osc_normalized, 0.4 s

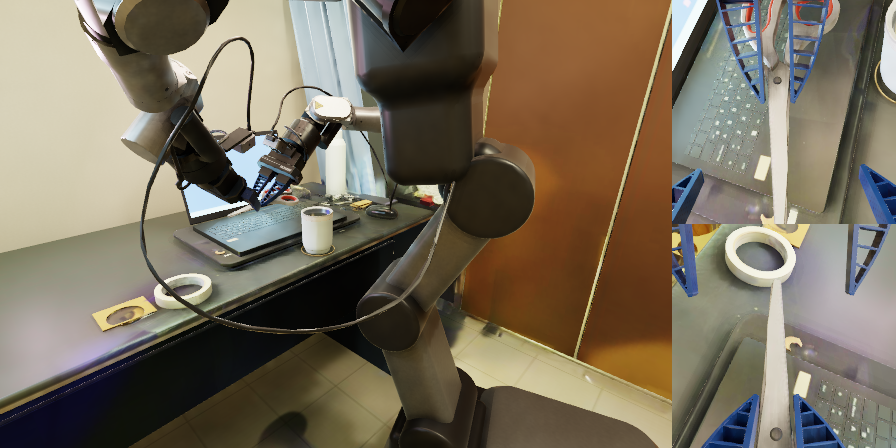R 358 42 124, 17 75 -63, 97 0 26, 20. L 348 126 149, 18 -72 -67, -97 -1 -26, 94. Camera -188 720 378, 42 -84 -35, -90 -44 0

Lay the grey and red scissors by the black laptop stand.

[0.003, 0.003, -0.003, 0.000, 0.000, 0.000, 0.80, 0.011, -0.022, -0.030, -0.012, -0.002, 0.001, -0.05]
